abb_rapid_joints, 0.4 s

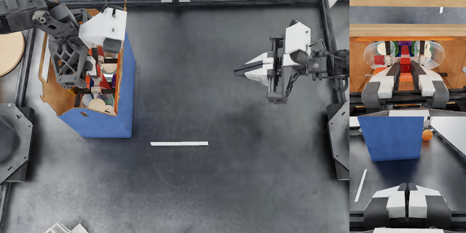R joints -42 -6 67 -47 -44 22, 144 -139 120, 12 91 -40, 99 -14 0, 0. L joints 27 -12 28 -4 67 29, 129 179 172, 0 -14 -99, -100 1 0, 20. Camera -173 -7 781, 30 2 -95, 0 -100 -2
T_ROB_R: MoveAbsJ [-42.5,-5.6,66.6,-47.2,-43.9,22.3], vmax, fine, tool0;
T_ROB_R: g_MoveTo 0.0;
T_ROB_L: MoveAbsJ [26.5,-12.4,27.6,-3.7,67.0,28.5], vmax, fine, tool0;
T_ROB_L: g_MoveTo 19.6;

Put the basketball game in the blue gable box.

T_ROB_L: MoveAbsJ [26.5,-12.1,27.6,-3.8,66.8,28.6], vmax, fine, tool0;
T_ROB_L: g_MoveTo 35.2;
